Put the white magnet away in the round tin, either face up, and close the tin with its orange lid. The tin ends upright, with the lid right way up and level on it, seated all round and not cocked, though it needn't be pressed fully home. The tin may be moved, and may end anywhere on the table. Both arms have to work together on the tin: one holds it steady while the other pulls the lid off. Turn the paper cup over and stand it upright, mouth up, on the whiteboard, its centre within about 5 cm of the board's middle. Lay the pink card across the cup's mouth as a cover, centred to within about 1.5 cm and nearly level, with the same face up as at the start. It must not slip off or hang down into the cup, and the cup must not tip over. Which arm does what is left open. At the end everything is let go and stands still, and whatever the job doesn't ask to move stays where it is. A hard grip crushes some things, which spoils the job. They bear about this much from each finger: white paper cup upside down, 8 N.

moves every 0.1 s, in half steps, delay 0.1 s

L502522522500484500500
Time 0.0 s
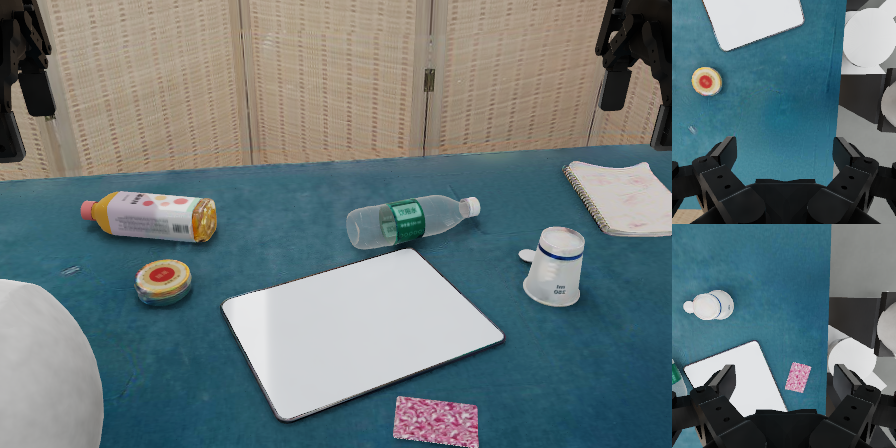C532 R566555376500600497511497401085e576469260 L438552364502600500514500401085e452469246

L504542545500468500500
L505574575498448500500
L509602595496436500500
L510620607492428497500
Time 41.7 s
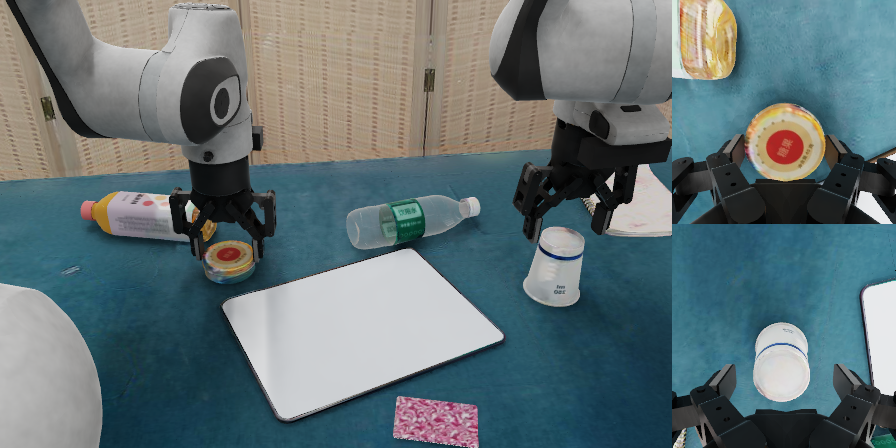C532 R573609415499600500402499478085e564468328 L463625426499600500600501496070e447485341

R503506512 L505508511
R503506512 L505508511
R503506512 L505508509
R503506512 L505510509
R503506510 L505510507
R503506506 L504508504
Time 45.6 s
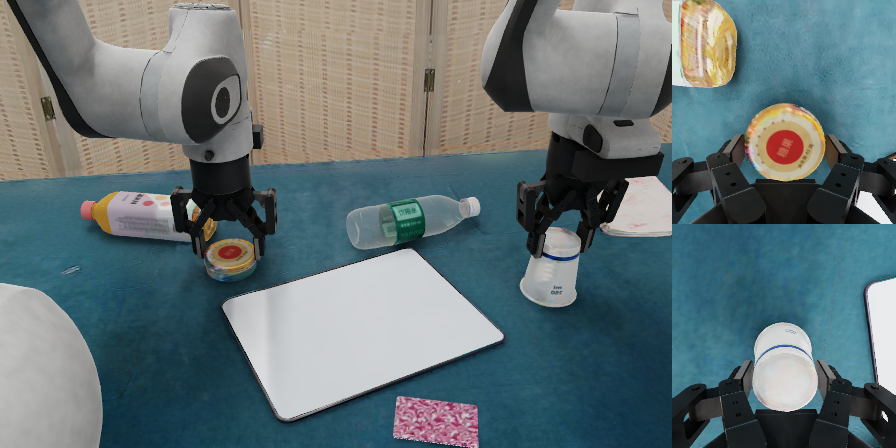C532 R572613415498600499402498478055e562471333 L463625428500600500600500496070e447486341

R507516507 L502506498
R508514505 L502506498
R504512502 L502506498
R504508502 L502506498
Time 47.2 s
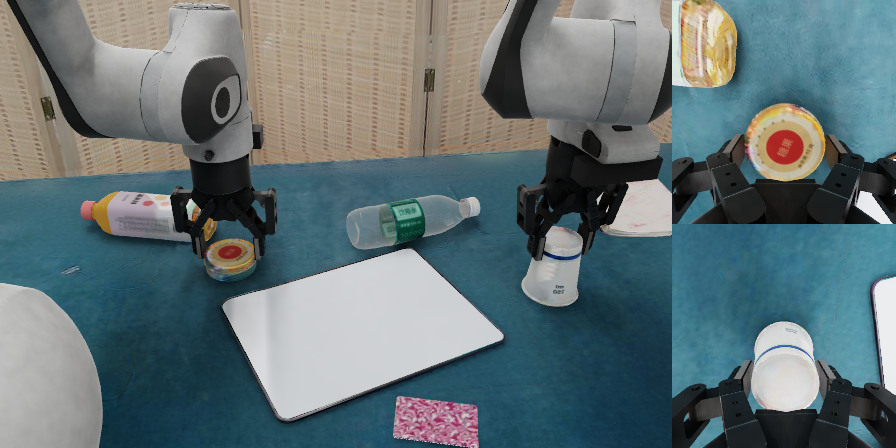C532 R573614416499600500403499478055e562471333 L463625428500600500600500496072e447486341

R454356499501510530500 L502506498498500500512
R420368496503516551500 L502466500
R396394492504522567500 L500426502
R386428491505522575500 L504384496505496490500
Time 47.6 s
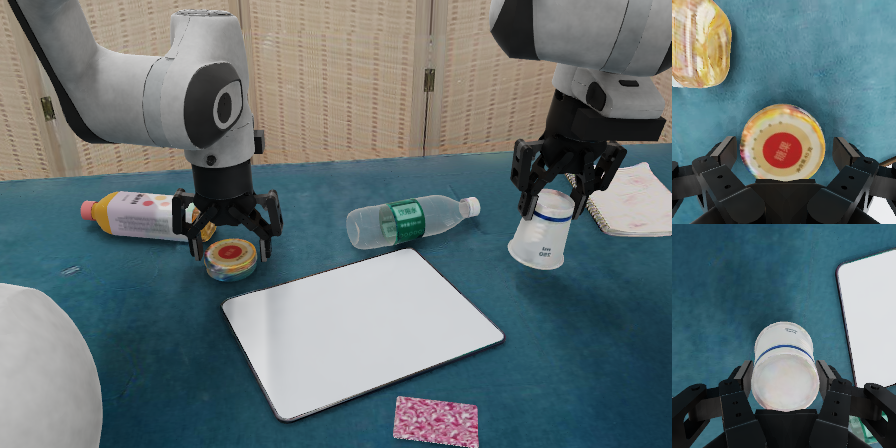C532 R566601420485599503403486483055e565468327 L464626428501600499600499497085e446486341

R386456491503520575500 L507350489508494479500
R388468495503518575500 L512358475516488463500
R388470499503518575500 L512380459519486454500
R389472503503518573500 L513414447521482448500
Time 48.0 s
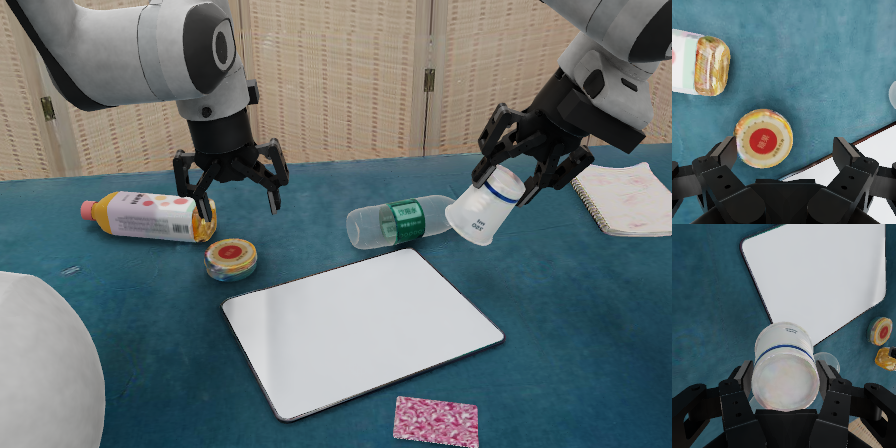C532 R549594421448585511414449493055e567466324 L468609432516599505599484504085e444480335

R391476507503518573500 L513442445523480448500
R391476509503518573500 L513460447525478448500
R391476509505516575500 L515468451525478450500
R391476509505516575500 L517470453525478450500
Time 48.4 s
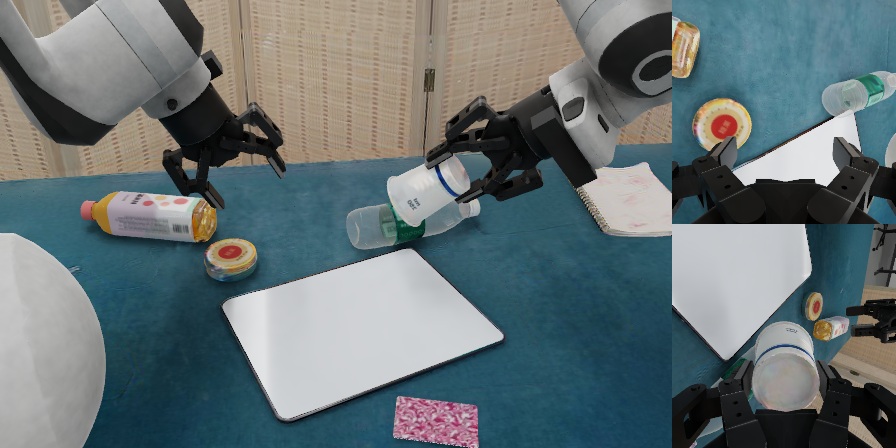C532 R532591423422559521439421500055e566469329 L474599428547586520586450512085e438474326

R391476509505516575500 L516470457525478452500
R401476506505516571500 L518472458525480452500
R407476503504514565500 L520474458523480450500
R424476499503510555500 L522476460523480448500
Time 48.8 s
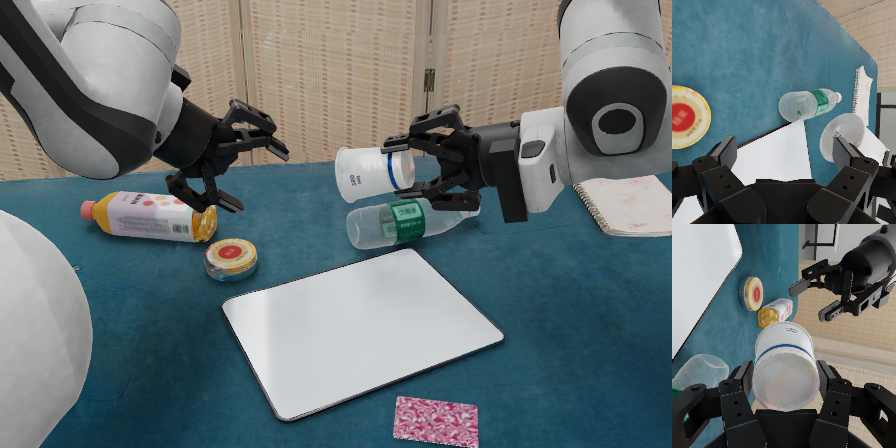C532 R516590426409527533472404502055e563474338 L478594425566564539564425515085e431473322

R436474498503508547500 L522478462523480446500
R454472496504504537500 L524482462523480446500
R466470497503502528500 L526484462524478444500
R480470496502498518500 L526490462523480448500
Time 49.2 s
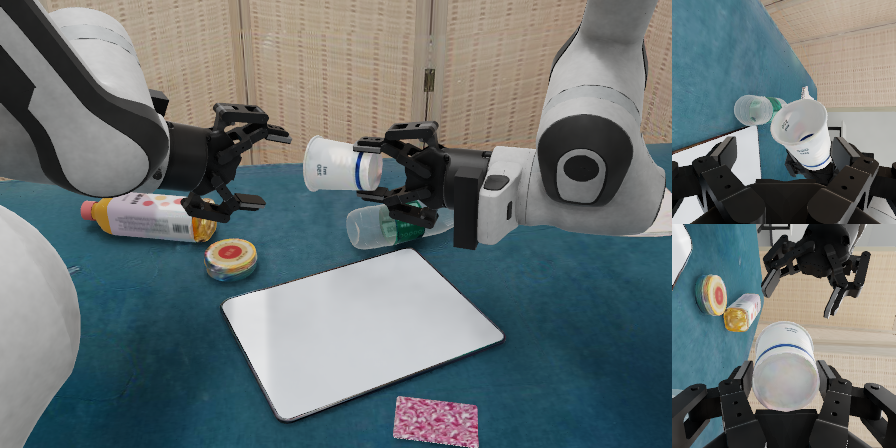C532 R507590427408507539493400502055e561479345 L483588423576536554535407512085e426474320

R486470497503496512500 L526492464521482452500
R490470495503496510500 L521496468518484462500
R490470495503496508500 L517498472515486467500
R489474493501496508500 L511502475510490479500
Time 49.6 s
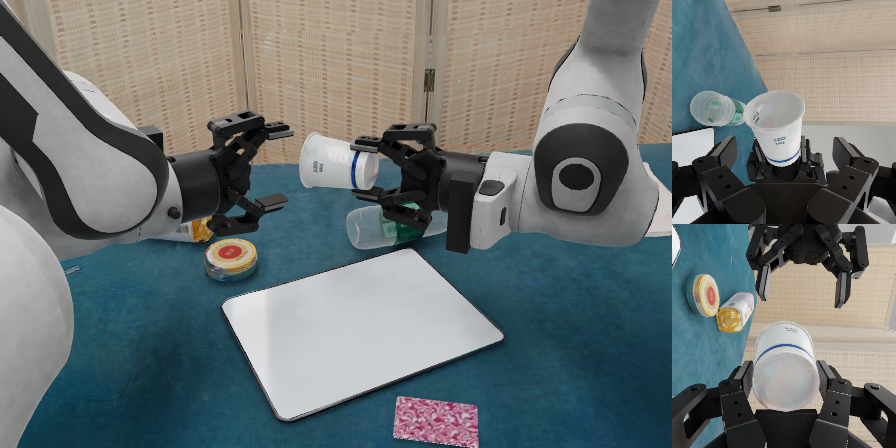C532 R506590427408504540496400501055e560480347 L487585421576509564509400504085e417478323

R489474493501494508500 L506506477508492485500
R489474491501494508500 L502508478505494494500
R489474491501494508500 L500510478
R489474491501494508500 L498510476
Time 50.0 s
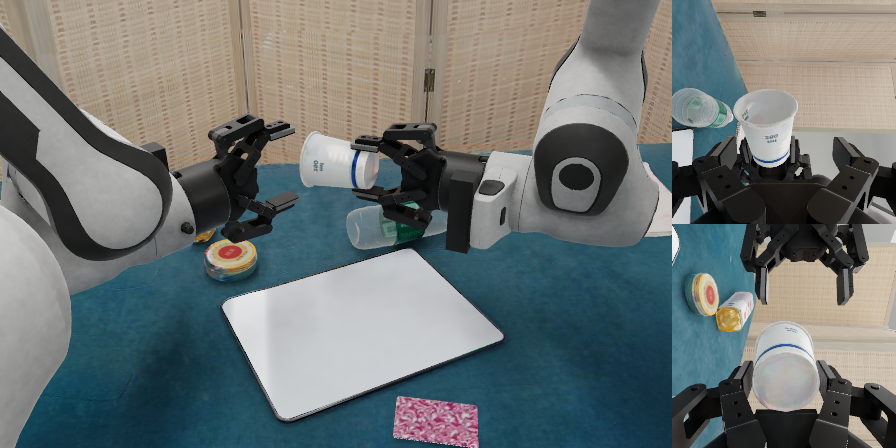C532 R506589427409504540497400501055e560480347 L488584420574500568498400501085e412483325

R489474491501494508500 L498510476
R489474491501494508500 L499510474
R491478491501496506500 L499510474
R495484493 L499510474
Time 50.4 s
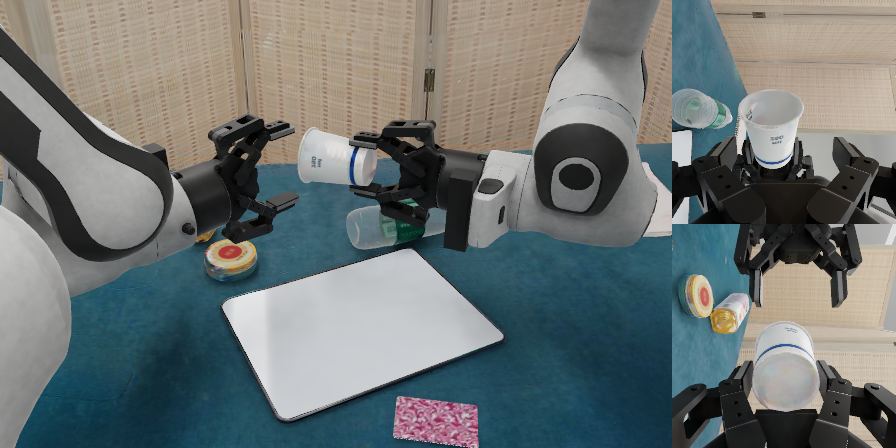C532 R505588427408501539499400500055e560480347 L488584421573499568498400501085e412483325

R497490494 L499510474
R498492496 L499510474
R498492496 L498510476
R500492496 L498506484
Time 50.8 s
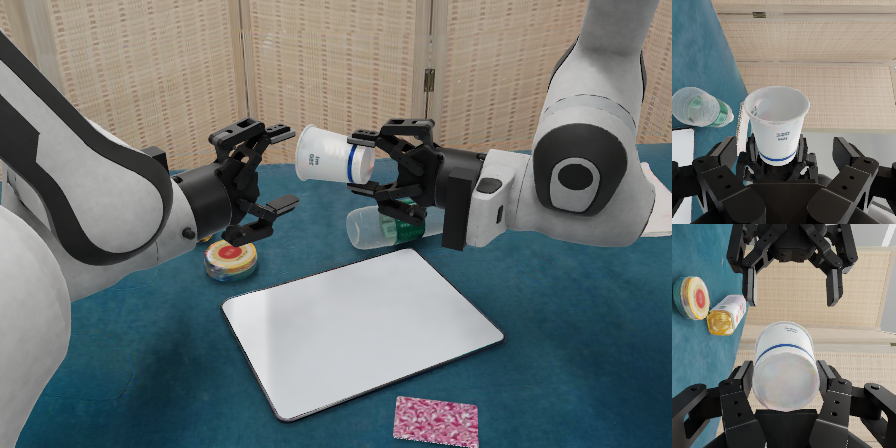C532 R505587427408500539500400500055e560480347 L488585419573499568499400500085e412483325

R500492496 L497502492
R500492496 L496498498
R498492496
R498492496
R498492496
R500492496
R500492496
R500494496
R500494496
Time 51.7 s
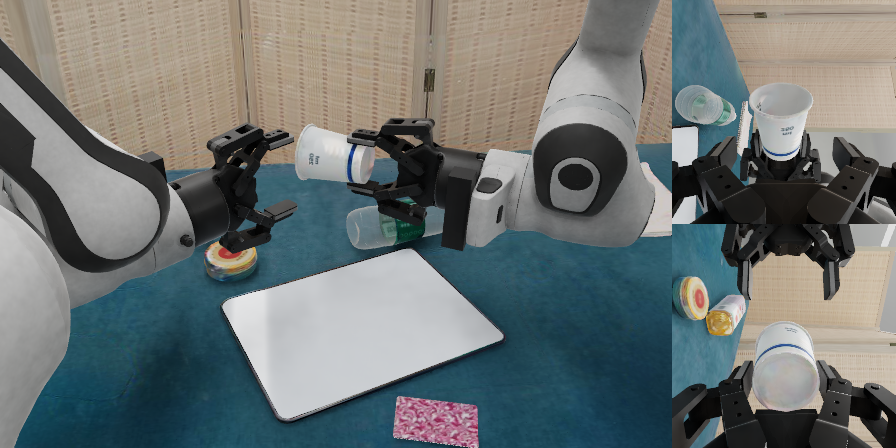C532 R505587427408500539500400500055e560480347 L488585418573500568500400500085e412483324

R500494496
R500494496 L502500496
R500494496 L504502498
R500494496
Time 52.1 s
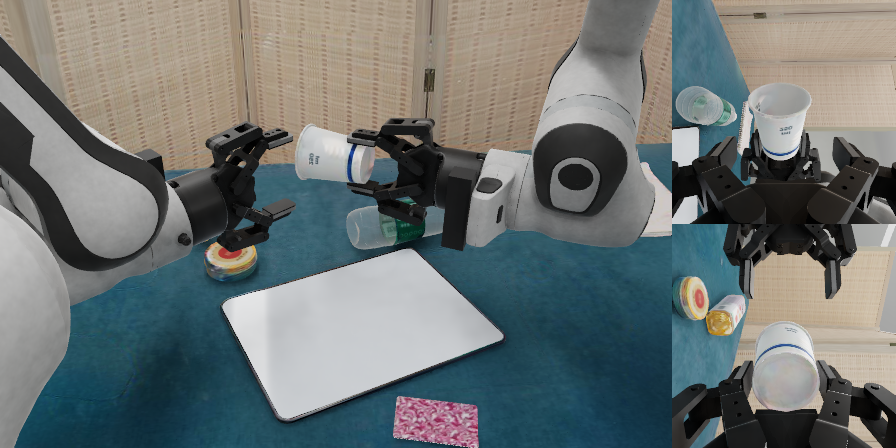C532 R505587427408500539500400500055e560480347 L487585417573500568501400500085e413482324

R500494496
R500494496
R500494496
R500494496
R501496494
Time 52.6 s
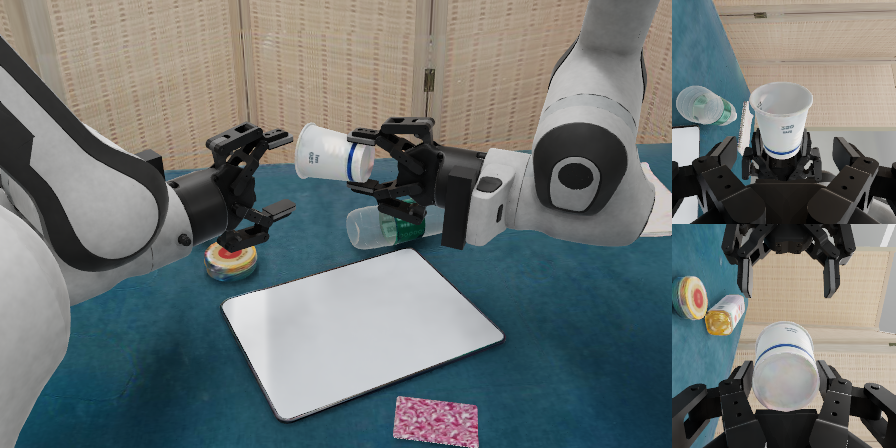C532 R505587427408500539500400500055e560480347 L487585417573500568501400500085e413482324

R501500494
R501502494
R501502494
R501504494
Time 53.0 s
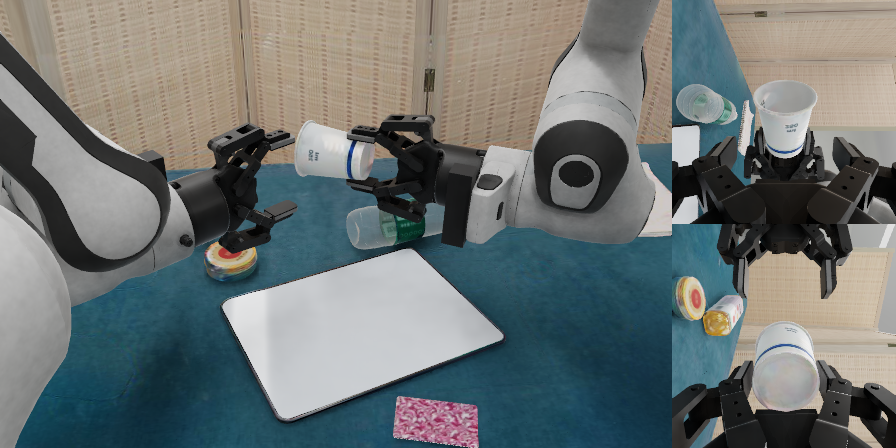C532 R505586427408499539500400499055e561480346 L488585417573501568501400500085e413482324

R501504494
R501504494 L509500515
R501504494 L521500528
R501504494 L536500544
R500502496 L549504555
R502502496 L553510557
R502502496 L551514555
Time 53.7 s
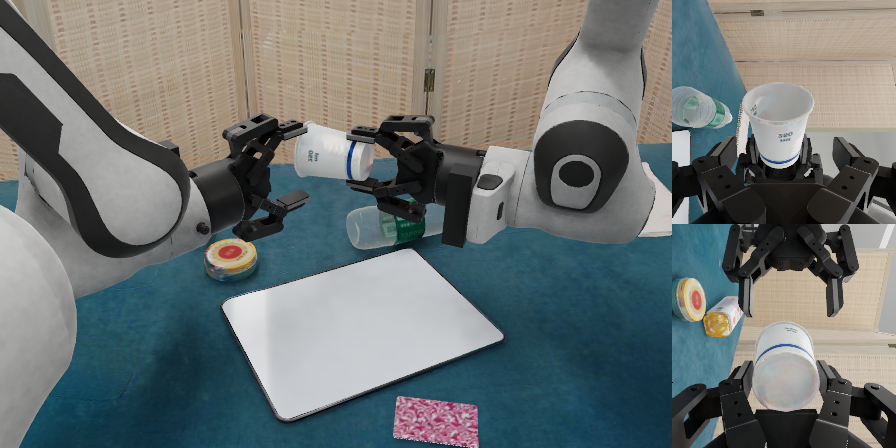C532 R505586427408500538500400500055e561480346 L493584422573500568501400499085e416482327

R502502496 L539516548
L530518541
L519520534
L511520527
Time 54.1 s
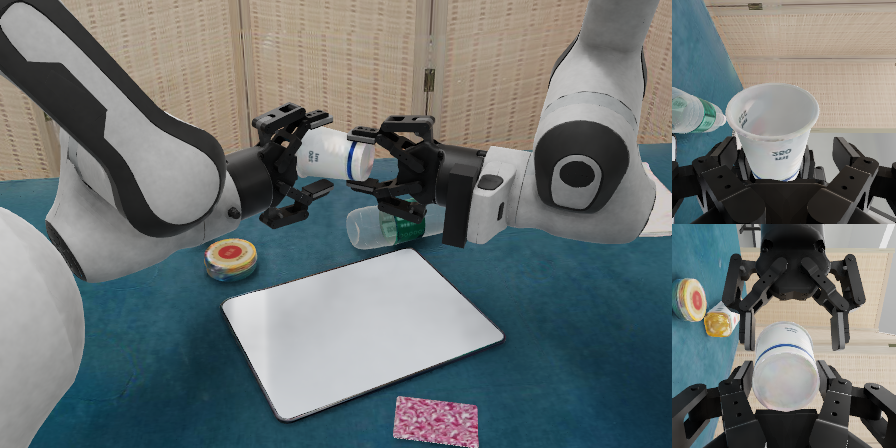C532 R505586426408500538500400500055e561480346 L499583427574500567500400500085e418484331

L506518521
L503518514
L501516512
L501516510
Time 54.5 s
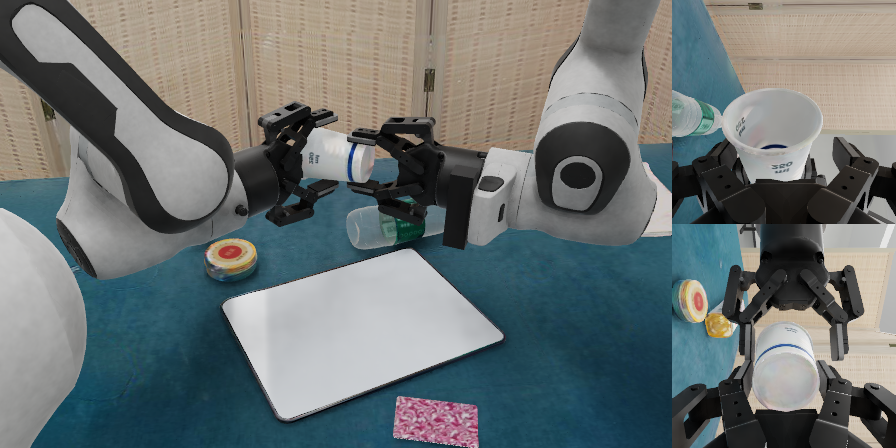C532 R505586426408500538500400500055e561480346 L500584429574500568499400500085e417486332

L501516510
L501516510
L501516510
L501516510
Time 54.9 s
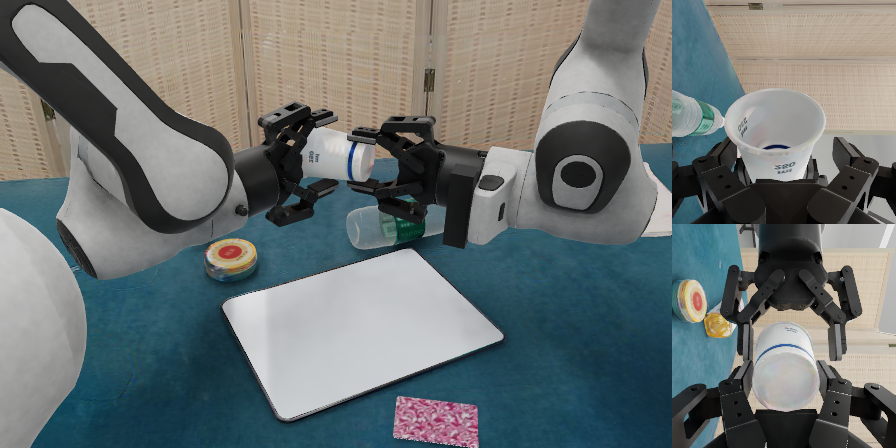C532 R505586426408500538500400500055e561480346 L500584429574500568499400501085e417486333

L501514508
L501510506
L502504504
hold
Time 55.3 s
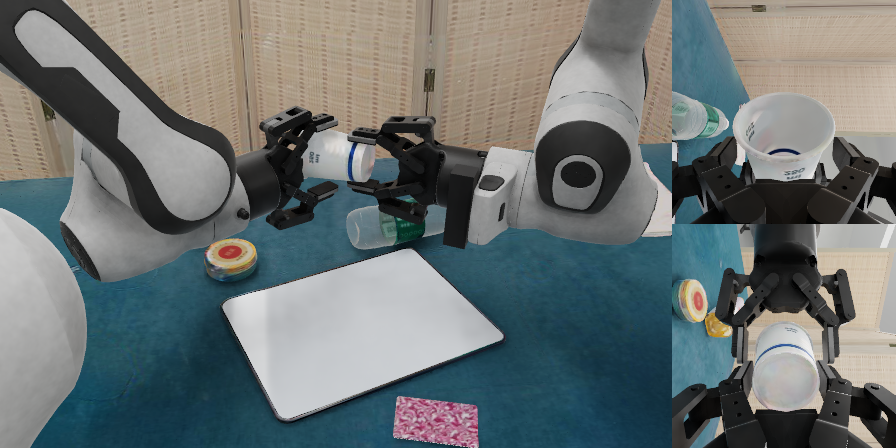C532 R505586426408500538500400500055e561480346 L500586430573500568500400501085e416488334

hold
hold
hold
hold
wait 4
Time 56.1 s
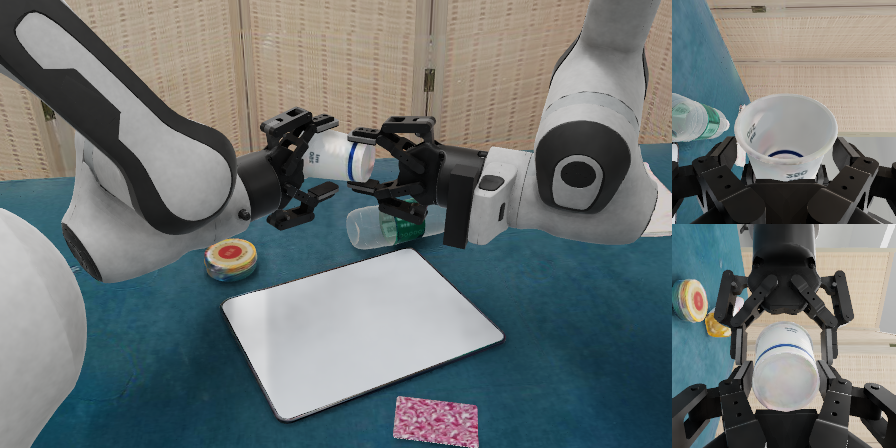C532 R505586426408500538500400500055e561480346 L501586431573500568500400500085e416488334

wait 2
L496498498
L496498498
L496498498
L494500495500500500477
L493500493500500500477
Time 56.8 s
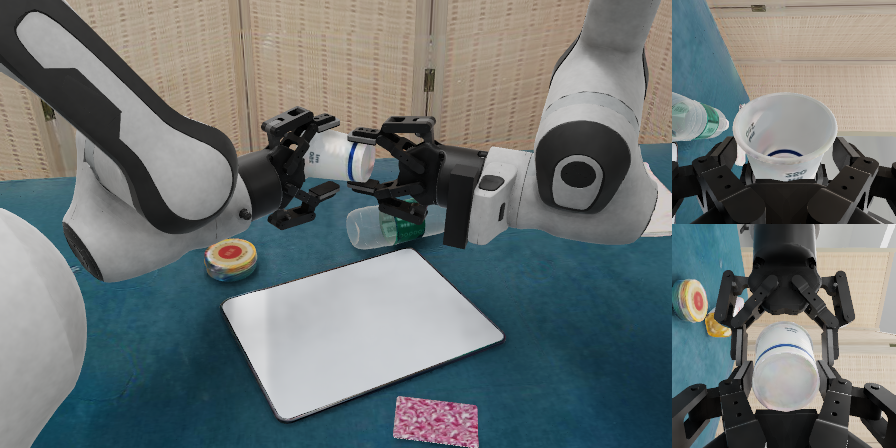C532 R505586426408500538500400500055e561480346 L501586430573500568500400500085e416488334

L493500493500500500478
L493500493500500500492
L495500493
L497500492
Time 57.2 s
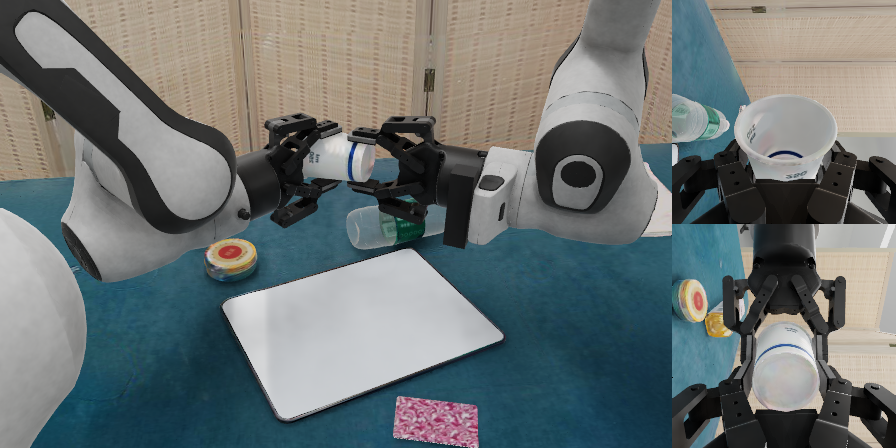C532 R505586426408500538500400500055e561480346 L500586431573500568500400500062e416488334

R506500499 L497500492
R515500495 L497500492
R523500490 L497500492
R531500487 L497500492
R542500484 L497498494
R548498483 L494496497
R552496479 L496496498
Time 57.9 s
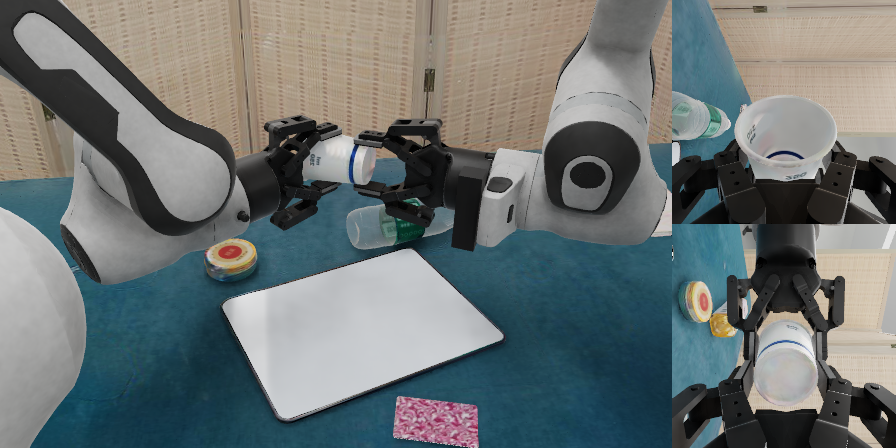C532 R508587425408501538499400501055e562479346 L500586430573501568500400501062e415488334

R555492475 L500496496
R565492468502498502500 L504496496
R576490461 L505496494
R570494439505482486500 L505496494
